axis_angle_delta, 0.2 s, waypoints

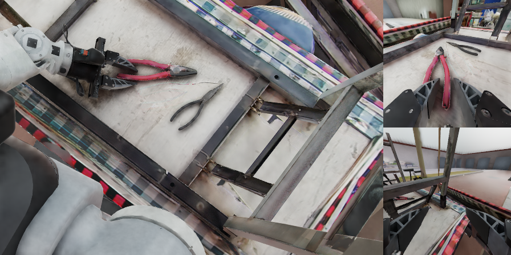R 253 -503 799, 84 47 -26, 49 -87 0, 80. L 352 92 578, 33 -80 -49, -93 -38 -1, 29. Camera 51 -234 1721, 22 11 -97, 47 -88 0

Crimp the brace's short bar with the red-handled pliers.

right position: 0.0 0.0 0.0; rotation: -0.73 0.08 0.67 0.1
left position: 0.0 0.1 0.0; rotation: -0.81 -0.48 0.33 0.2; gripper: 2.9
